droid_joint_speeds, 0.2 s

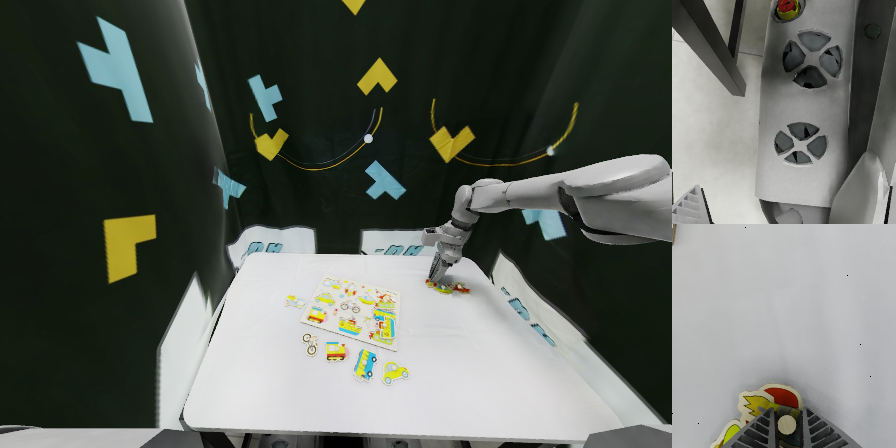R joints 24 -40 -130 -52 39 -10 62, 461 -358 22, 2 10 -99, 99 -17 0, 14. L joints 150 2 0 -146 -14 51 10, -117 216 -151, 24 -1 -97, 12 -99 4, 119. Base. Camera -118 24 598, 86 -1 -51, -1 -100 1

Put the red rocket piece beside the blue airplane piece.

[0.01, -0.01, 0.00, -0.05, 0.00, -0.02, -0.01, 0.97, 0.00, 0.00, 0.00, 0.00, 0.00, 0.00, 0.00, 0.01, 0.000, 0.000, 0.00]
